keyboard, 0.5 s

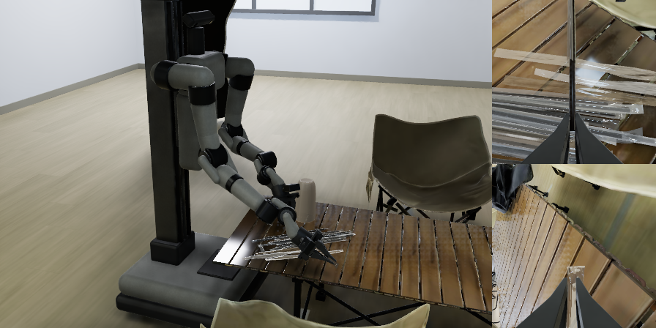R 260 815 1384, 80 50 -33, -58 78 -23, 7. L 157 798 1611, 31 68 -66, -90 0 -43, 4. Base. Camera 875, 0 34 94, 100 0 0

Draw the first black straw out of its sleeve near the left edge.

R> a7 r9 w4 k1 e1 l1 x4 L> x4
